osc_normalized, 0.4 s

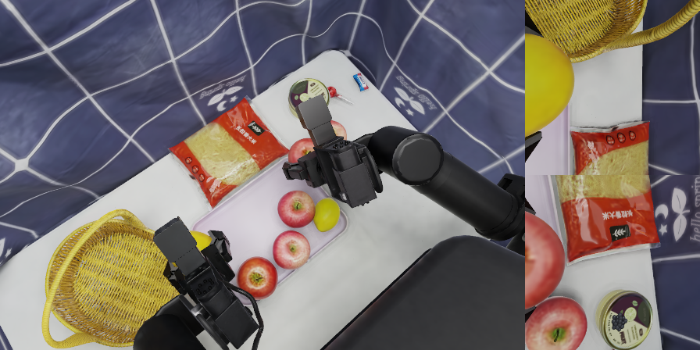R 335 -192 100, 49 -8 -87, -17 -99 -1, 77. L 314 99 122, 61 0 -79, 0 -100 0, 81. Camera 168 45 832, 25 -19 -95, -60 -80 0

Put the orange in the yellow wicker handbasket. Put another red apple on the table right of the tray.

[-0.038, -0.072, 0.044, -0.001, 0.000, 0.000, -0.13, -0.018, 0.040, 0.035, 0.003, -0.001, -0.003, -0.12]
